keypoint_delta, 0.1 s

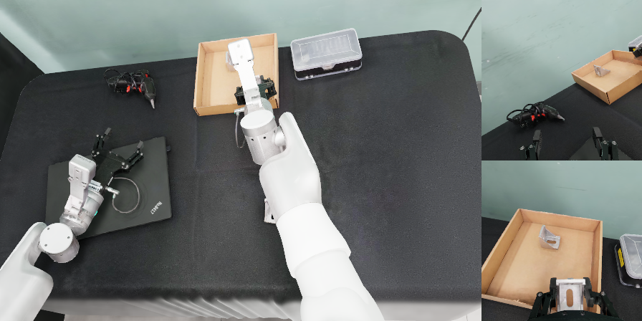R -143 790 584, -15 50 85, 98 -1 18, 35. L -437 770 460, 34 13 93, 87 33 -36, 70. Camera 873, -19 88 44, 98 21 0

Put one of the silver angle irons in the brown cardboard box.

R498498508518497505489497498
